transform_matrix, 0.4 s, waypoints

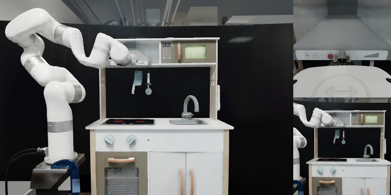R 251 286 597, 2 100 0, 100 -2 0, 0. Camera 374 -762 450, -2 100 -4, 100 2 -1
matrix: 0.001 1.000 0.015 0.251 -0.001 -0.015 1.000 0.286 1.000 -0.001 0.001 0.597; gripper: 0.000

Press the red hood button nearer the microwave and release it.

matrix: 0.001 1.000 0.014 0.251 0.000 -0.014 1.000 0.290 1.000 -0.001 0.000 0.597
